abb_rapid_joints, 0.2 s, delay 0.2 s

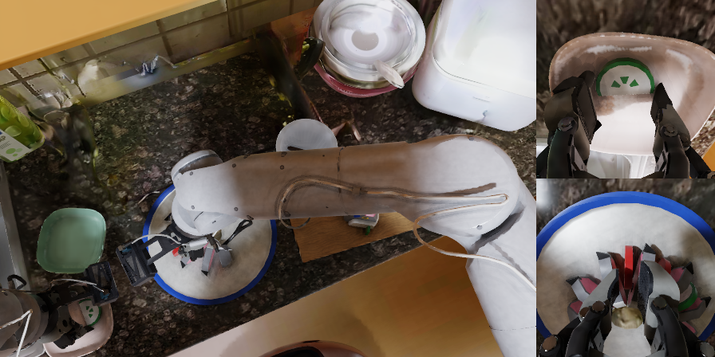R joints 12 -87 -29 -71 -6 -29 39, 418 104 50, -3 38 -93, 98 18 4, 18. L joints -41 -71 94 -100 16 -20 8, 367 319 14, 2 -13 -99, -100 -8 -1, 49. Camera 238 -5 812, 31 -12 -94, -35 -94 0
T_ROB_R: MoveAbsJ [11.8,-87.3,-28.6,-71.2,-5.8,-29.5,38.7], vmax, fine, tool0;
T_ROB_R: g_MoveTo 18.2;
T_ROB_L: MoveAbsJ [-40.9,-70.7,94.0,-100.5,15.6,-19.8,8.3], vmax, fine, tool0;
T_ROB_L: g_MoveTo 49.4;

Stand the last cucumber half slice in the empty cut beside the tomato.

T_ROB_R: MoveAbsJ [15.5,-85.9,-26.8,-73.9,-1.8,-29.3,42.0], vmax, fine, tool0;
T_ROB_R: g_MoveTo 20.9;
T_ROB_L: MoveAbsJ [-40.9,-70.9,94.0,-100.7,15.4,-20.3,8.1], vmax, fine, tool0;
T_ROB_L: g_MoveTo 6.6;
